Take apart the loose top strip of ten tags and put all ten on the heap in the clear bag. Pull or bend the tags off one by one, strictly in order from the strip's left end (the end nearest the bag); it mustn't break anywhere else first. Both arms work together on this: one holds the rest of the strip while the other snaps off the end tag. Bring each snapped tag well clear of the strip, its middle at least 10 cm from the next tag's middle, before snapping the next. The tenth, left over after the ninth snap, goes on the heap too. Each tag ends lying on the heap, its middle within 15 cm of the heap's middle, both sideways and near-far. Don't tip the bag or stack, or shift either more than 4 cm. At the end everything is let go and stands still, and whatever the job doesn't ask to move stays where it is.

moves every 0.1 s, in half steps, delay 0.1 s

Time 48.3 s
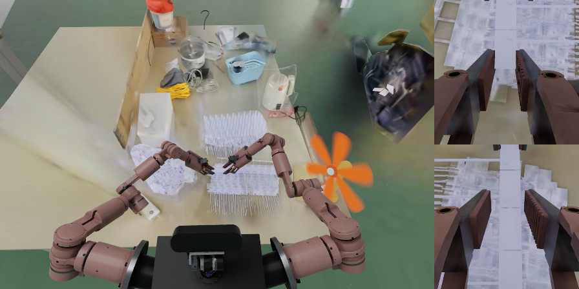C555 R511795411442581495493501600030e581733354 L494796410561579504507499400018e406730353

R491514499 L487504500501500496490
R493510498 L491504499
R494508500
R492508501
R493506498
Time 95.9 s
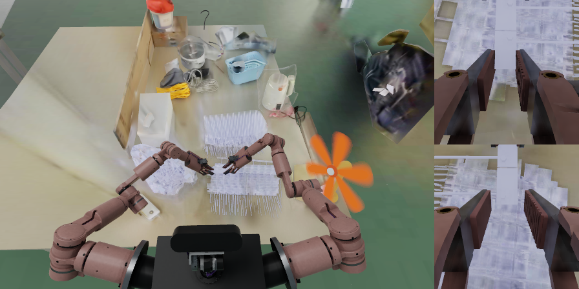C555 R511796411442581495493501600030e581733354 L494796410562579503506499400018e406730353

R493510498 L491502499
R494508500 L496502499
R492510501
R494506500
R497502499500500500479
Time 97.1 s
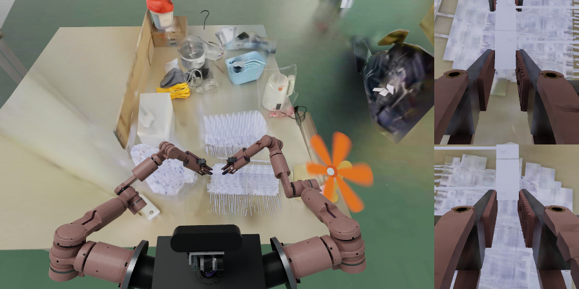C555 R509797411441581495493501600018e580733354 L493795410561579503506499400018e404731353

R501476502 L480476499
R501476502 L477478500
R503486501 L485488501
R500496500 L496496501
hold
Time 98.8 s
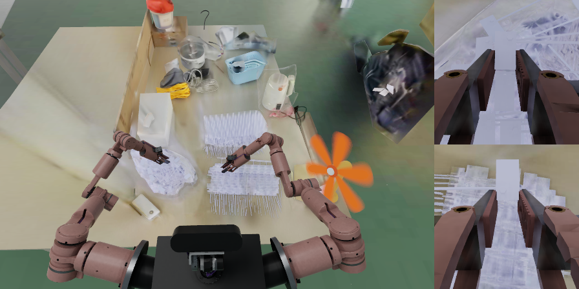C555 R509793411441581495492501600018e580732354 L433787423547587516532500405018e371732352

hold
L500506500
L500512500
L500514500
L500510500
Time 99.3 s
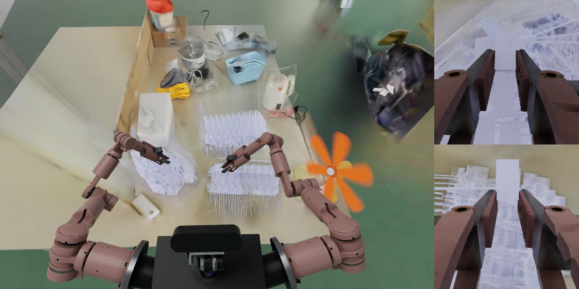C555 R509793411441581495492501600018e580732354 L433789423547587516532500405018e371732351

L500504500500500500514
L500500500500500500514
L500500500500500500511
hold
hold
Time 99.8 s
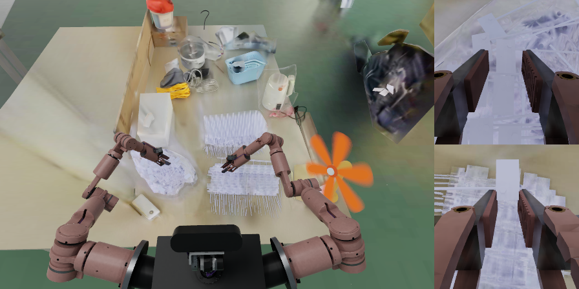C555 R509793411441581495492501600018e580732354 L433789423547587516532500405030e372732352

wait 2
L506476498
L511452496
L508466499
L503490501
hold
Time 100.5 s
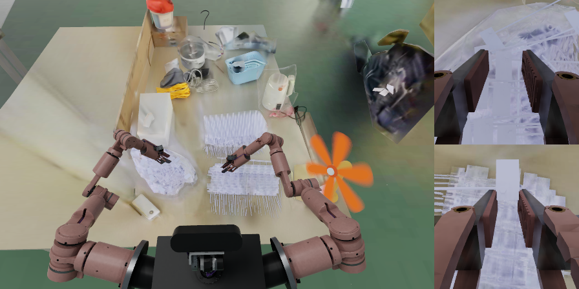C555 R509793411441581495492501600018e580732354 L435783423547587516532500405030e374731353

hold
L519504499499502498500e510500503
L570508500500506494500e538500510
L630512495498512488500e574496516
L675512485499518485500e601490519
L701508473502520487500e616482513
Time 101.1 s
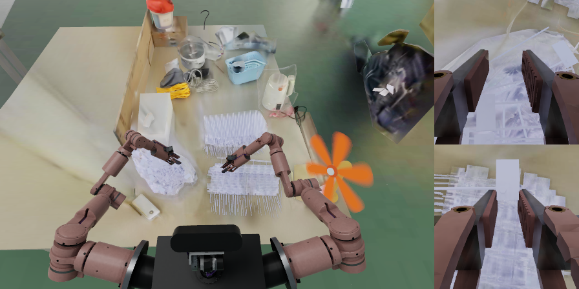C555 R509793411441581495492501600018e580732354 L464787421556582510523497403030e388729355

L701504461503522490500e620476507
L680498451504522492500e611472500
L641494455504518494500e585474494
L585496469503510497500e551484494
L532498488e518496498
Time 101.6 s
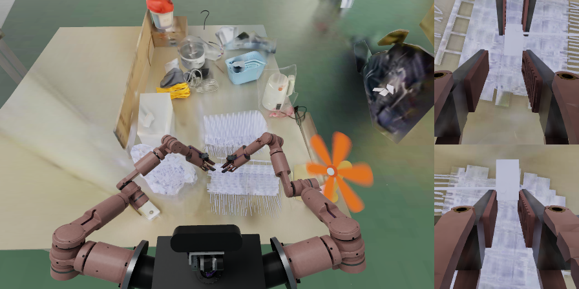C555 R509793411441581495492501600018e580732354 L501786410562579503507499400030e409724356

L506500498
hold
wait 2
L506510500
L513518502
L510520498
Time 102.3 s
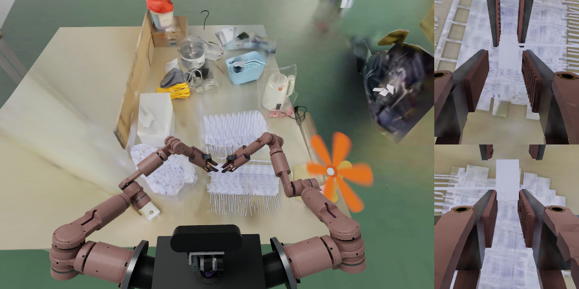C555 R509793411441581495492501600018e580732354 L501789412561579504508499400030e412723355

L506514498
L502508499500500500479
L500502500500500500479
L500500500500500500486
L500500500500500500492
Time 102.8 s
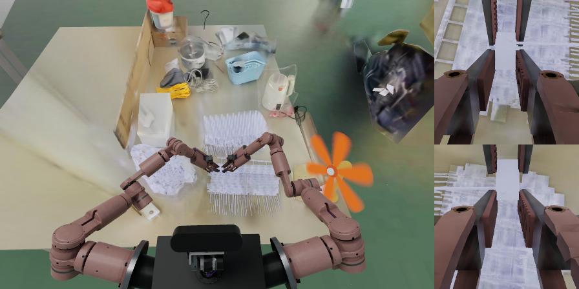C555 R509793411441581495493501600018e580732355 L502790411561579504508499400018e413723355

L500500500500500500492
L500500500500500500492
R500500500500500500514
R500500500500500500514
R502500499500500500511
hold
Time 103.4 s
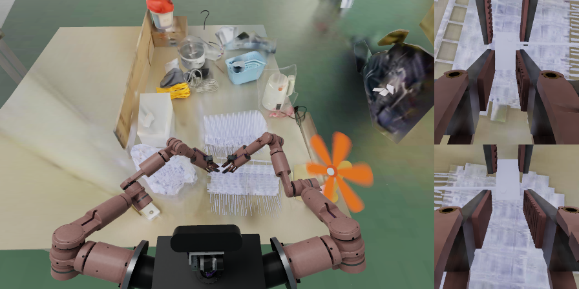C555 R509793411441581495493501600030e580732355 L502790411561579504508499400018e413723355

hold
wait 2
R509490501 L496492501
R520480501 L494484500
R536470504500502500540 L485474499
R548466504500502500540 L477468500
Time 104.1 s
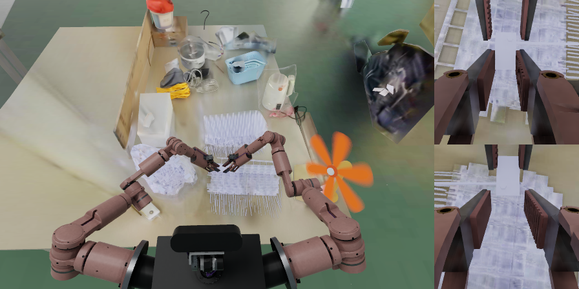C555 R513789411442581495492501600041e582732355 L502787410562579504507499400018e411723355

R549466506502500499540 L470470500
R544468505500500500521 L468470499
R525482504500500500510 L480484499
R508494504 L494496502
hold
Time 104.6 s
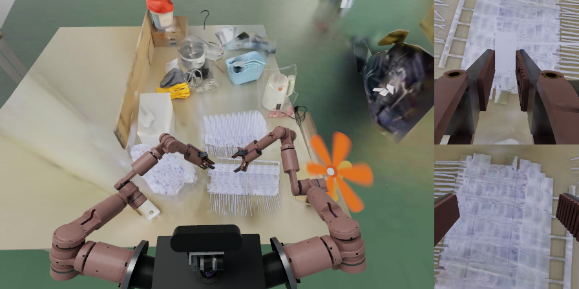C555 R522783412442581495493501600080e587733356 L496781410561579504508499400018e405726356

hold
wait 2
L475504507500498500490e483510500
L408516523497488503490e441528496
L330528535495478508490e396544489
L276530533496474512490e368548476
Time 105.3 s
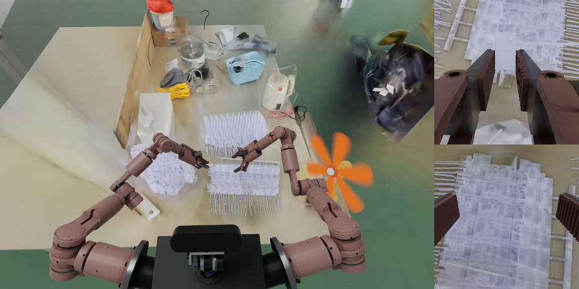C555 R522783412442581495493501600080e587733356 L478784414559580507515497401018e395729354

L260524520497474516490e362540465
L289516505500478517490e381524465
L363508497500486513490e424512473
L445504497500494506490e471504489
L491500499
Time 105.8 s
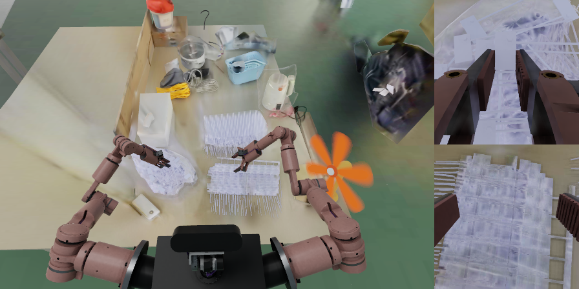C555 R522783412442581495493501600080e587733356 L434787417547587515532500405018e370736349

hold
hold
hold
L500510500
L500520500
L500514500500500500514
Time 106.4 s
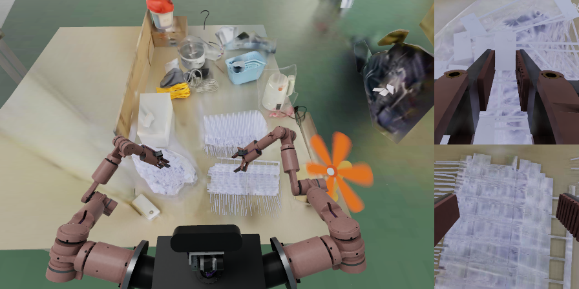C555 R522783412442581495493501600080e587733356 L434789417547587516532500405018e370736348

L500504500500500500514
L500500500500500500511
hold
hold
hold
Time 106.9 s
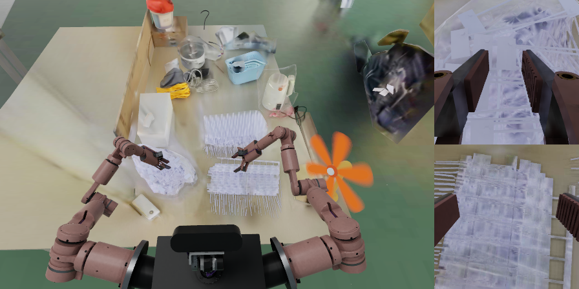C555 R522783412442581495493501600080e587733356 L434789417547587516532500405030e370737348

hold
L500486500
L498472501
L487448505500500500540
L474430505500500500540
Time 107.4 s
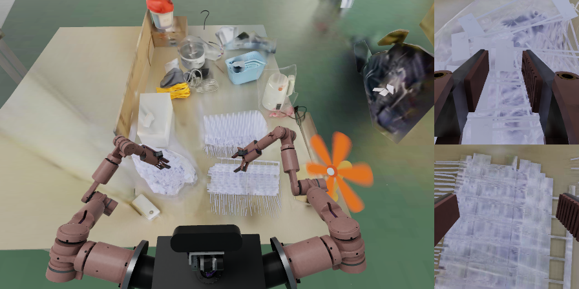C555 R522783412442581495493501600080e587733356 L433784416547587514531499405042e369734349

L462420514502500499539
L455418517502500499520
L464438513502500499509
L476458511
L489480506
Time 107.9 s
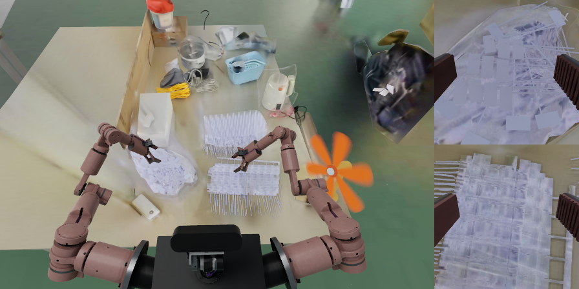C555 R522783412442581495493501600080e587733356 L425767419548587515531499405079e365725353

L497492503
hold
hold
hold
hold
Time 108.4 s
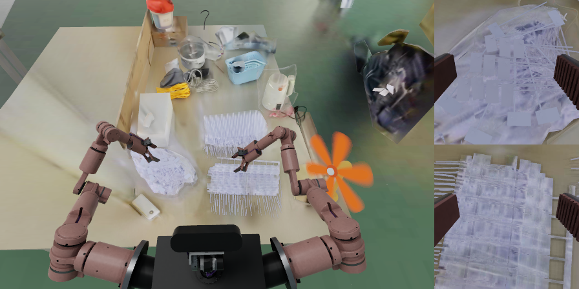C555 R522783412442581495493501600080e587733356 L424766419548587515531500405079e365724353

hold
hold
hold
hold
hold
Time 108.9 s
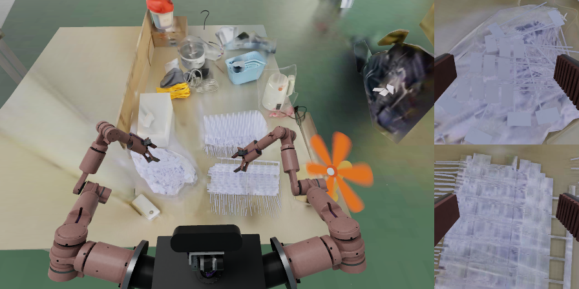C555 R522783412442581495493501600080e587733356 L424766419548587515531500405079e365724354

hold
hold
hold
hold
hold
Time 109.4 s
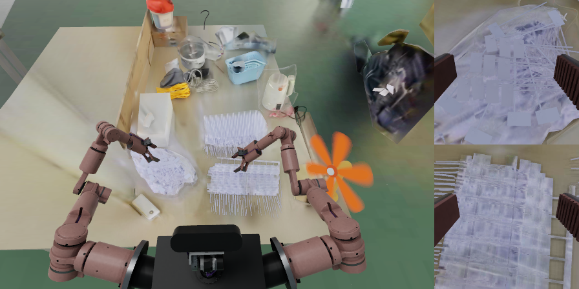C555 R522783412442581495493501600080e587733356 L424766419548587515531500405079e365724354

done
